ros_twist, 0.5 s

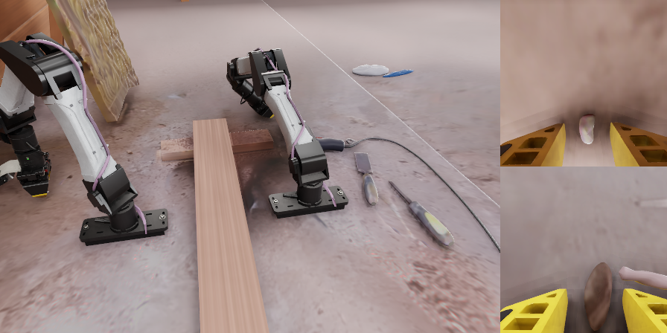R 532 -261 13, 16 -68 -72, -98 -21 -2, 39. L 195 467 12, -1 4 -100, 99 15 0, 32. Camera -666 57 632, 80 -16 -58, -20 -98 0

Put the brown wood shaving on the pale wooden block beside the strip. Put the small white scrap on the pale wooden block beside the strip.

right_twist: {linear: {x: 0.000, y: 0.001, z: 0.001}, angular: {x: -0.01, y: 0.00, z: 0.01}}
right_gripper: {position: 0.020}
left_twist: {linear: {x: 0.000, y: 0.000, z: 0.000}, angular: {x: -0.01, y: 0.01, z: 0.00}}
left_gripper: {position: 0.013}
